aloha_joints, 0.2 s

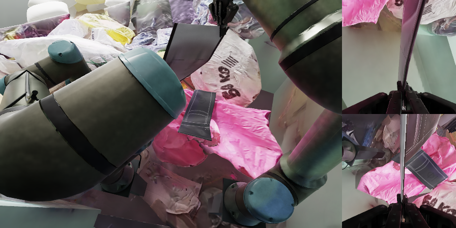R joints -50 -104 -57 -125 86 96, 480 -75 560, -15 -22 -96, 80 55 -25, 3. L joints -35 -69 -132 -153 30 -167, 354 143 451, 44 -89 -6, 86 41 31, 4. Camera -89 -19 867, 52 14 -84, 21 -98 -3
[-0.604, -1.199, -2.302, -2.675, 0.516, -2.918, 0.05, -0.875, -1.819, -0.997, -2.175, 1.496, 1.670, 0.04]

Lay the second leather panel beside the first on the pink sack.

[-0.604, -1.199, -2.302, -2.676, 0.515, -2.919, 0.00, -0.875, -1.818, -1.001, -2.170, 1.500, 1.667, 0.43]
